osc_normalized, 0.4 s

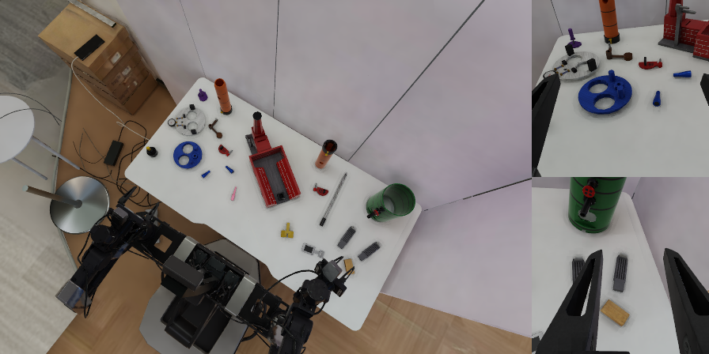R 285 -374 327, 88 -35 -32, -26 -92 30, 41. L 120 324 235, 100 -3 -4, -3 -99 -10, 98. Camera 165 -159 1323, 22 14 -97, 53 -85 0

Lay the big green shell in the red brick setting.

[0.301, -0.011, -0.081, -0.103, 0.091, -0.091, 0.18, 0.000, 0.000, 0.000, 0.000, 0.000, 0.000, -1.00]
